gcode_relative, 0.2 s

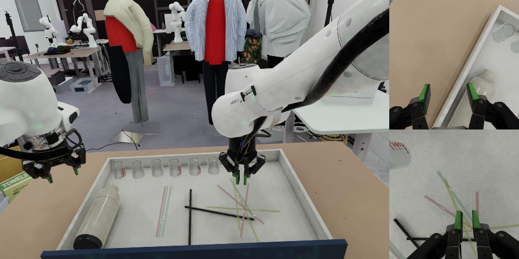R 534 -152 64, 1 0 -100, -24 -97 0, 13. L 469 341 158, 37 20 -91, 49 -87 0, 55. Camera -97 -48 556, 89 4 -45, 1 -100 -7

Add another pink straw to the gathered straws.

T1 G91 G1 X0.3 Y-7.2 Z-0.4 A0.3 B0.0 C-0.5 S13.7
